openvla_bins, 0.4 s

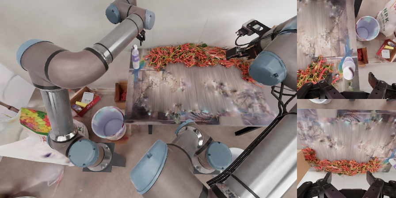R 386 -180 587, 4 -4 100, -100 0 4, 87. L -97 -366 912, 0 47 88, -99 -9 5, 88. Camera 1590, -1 -46 -89

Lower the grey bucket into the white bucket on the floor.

128 128 128 128 128 128 255 128 117 106 128 128 128 255
